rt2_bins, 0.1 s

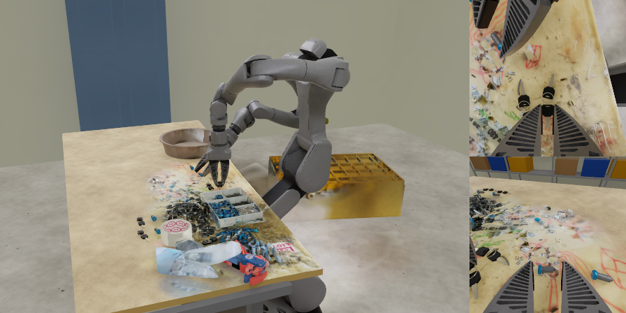R 434 -204 22, 73 23 -64, 30 -96 0, 54. L 396 -50 23, 0 0 -100, -94 34 0, 20. Camera 960 1686 808, -32 -88 -34, -94 34 0

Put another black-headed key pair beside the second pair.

0 128 128 128 128 128 128 136 127 128 144 128 128 128 224
